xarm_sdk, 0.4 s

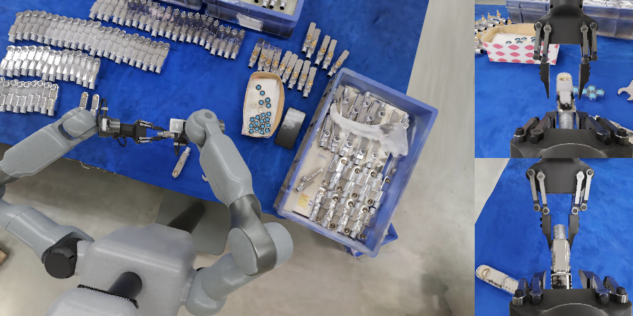R 461 57 126, -8 47 -88, 97 23 3, 51. L 449 99 126, 19 -79 -58, -97 -23 -1, 29. Camera 398 -209 1053, 4 1 -100, 26 -97 0
right.set_servo_cartesian([461.0, 57.3, 126.0, 177.9, -28.4, 104.3])
right.set_gripper_position(486)
left.set_servo_cartesian([449.0, 99.2, 126.2, -179.5, -54.8, -77.0])
left.set_gripper_position(273)

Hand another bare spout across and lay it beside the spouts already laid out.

right.set_servo_cartesian([457.2, 57.0, 138.0, 177.9, -26.7, 106.5])
right.set_gripper_position(491)
left.set_servo_cartesian([447.8, 118.9, 124.8, -179.6, -54.9, -73.6])
left.set_gripper_position(0)
